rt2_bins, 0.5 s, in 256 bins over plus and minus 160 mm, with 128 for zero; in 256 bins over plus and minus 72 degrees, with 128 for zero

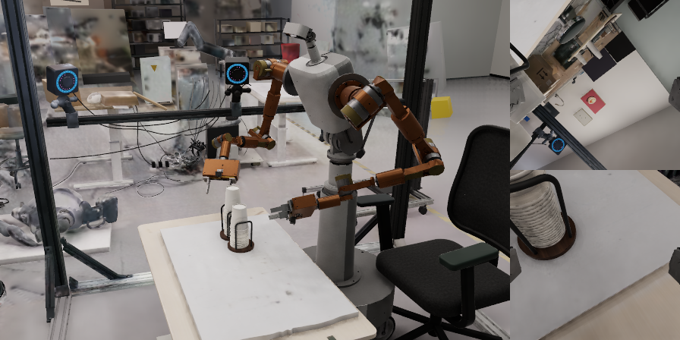R 366 -149 165, 37 68 -64, 87 -49 -1, 84. L 266 251 218, 98 -17 -15, 22 73 65, 84. Camera 874 1743 976, -32 -88 -34, -94 34 0

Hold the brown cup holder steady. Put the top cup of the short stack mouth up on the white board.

0 114 162 113 142 120 167 1 118 52 115 75 144 146 1
